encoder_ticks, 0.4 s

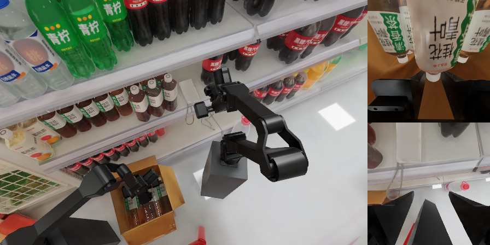R joints -70 56 26 -36 -2 -5, 210 -391 431, 41 -6 -91, -14 -99 0, 74. L joints -2 176 81 12 -17 113, 151 33 39, 30 -2 -95, 8 100 1, 25. Camera -142 -92 1083, 46 -21 -86, -42 -91 -1
1257,2684,2349,1638,2022,1996,74,2023,4047,2965,2179,1860,3334,25

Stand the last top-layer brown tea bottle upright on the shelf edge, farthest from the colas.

1257,2684,2349,1638,2022,1996,74,2009,3815,2733,2186,1847,3325,19
